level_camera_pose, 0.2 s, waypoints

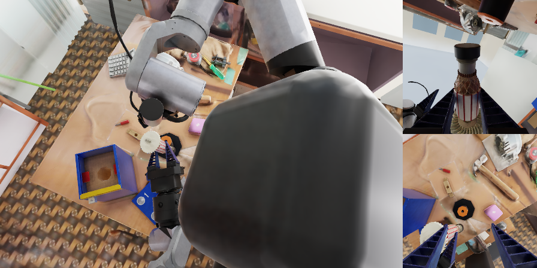R -112 602 269, -23 93 29, 78 0 63, 75. L -130 708 200, -14 1 99, -92 36 -14, 39. Camera 889, 0 95 32, 100 0 0
R472651317477593529578500563075 L468677300486501599408536486039

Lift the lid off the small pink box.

R477660325477594526573499568075 L468677300486501599440579491000
